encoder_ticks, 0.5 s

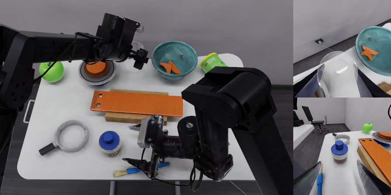R joints 41 136 28 89 -37 -15, 222 24 59, 17 95 -27, 98 -17 1, 87. L joints -26 135 95 -5 2 3, 535 28 76, 58 -36 -74, -50 -87 3, 71. Camera -33 -27 708, 53 1 -85, 0 -100 -1
2513,3600,2364,3061,1625,1882,87,1747,3585,3130,1990,2070,2083,71

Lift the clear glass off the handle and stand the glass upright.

2513,3600,2364,3061,1625,1882,87,1746,3603,3117,2024,2069,2081,58
